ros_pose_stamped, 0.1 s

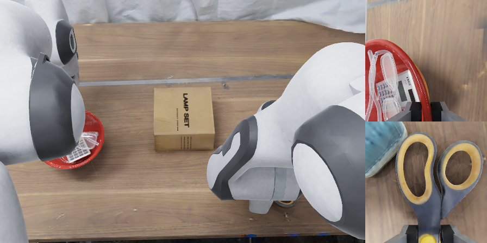R 419 -153 33, 0 -1 -100, -98 20 -1, 22. L 590 299 101, -41 -4 -91, 91 6 -41, 9. Camera 11 43 874, 57 -2 -82, -4 -100 0
right_pose: {position: {x: 0.4187, y: -0.1530, z: 0.0334}, orientation: {x: 0.632, y: -0.775, z: 0.005, w: 0.001}}
right_gripper: {position: 0.0224}
left_pose: {position: {x: 0.5904, y: 0.2992, z: 0.1010}, orientation: {x: -0.668, y: -0.714, z: 0.159, w: 0.138}}
left_gripper: {position: 0.0086}

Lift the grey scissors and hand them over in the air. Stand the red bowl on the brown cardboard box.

right_pose: {position: {x: 0.4069, y: -0.1536, z: 0.0839}, orientation: {x: 0.629, y: -0.778, z: -0.002, w: 0.001}}
right_gripper: {position: 0.0148}
left_pose: {position: {x: 0.5966, y: 0.2612, z: 0.1543}, orientation: {x: -0.660, y: -0.719, z: 0.159, w: 0.147}}
left_gripper: {position: 0.0000}
